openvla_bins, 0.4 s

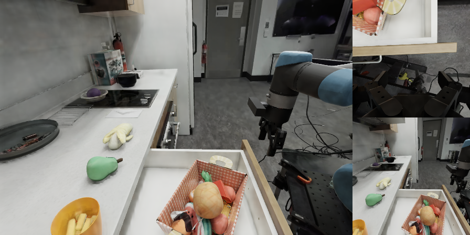R 308 97 593, -2 88 47, 12 -46 88, 85. Camera 566, -5 -89 -46

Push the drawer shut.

129 128 128 129 126 127 255
